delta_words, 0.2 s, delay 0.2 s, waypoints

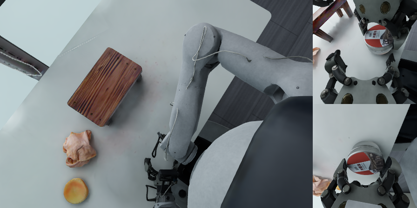R 70 885 -38, 0 100 0, 81 0 -59, 105. L 23 875 -92, -7 35 93, 96 27 -3, 121. Camera 917, 0 99 15, 100 0 0

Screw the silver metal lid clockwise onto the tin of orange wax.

R away 2 cw 3 close 22 L right 6 up 20 near 36 tipright 1
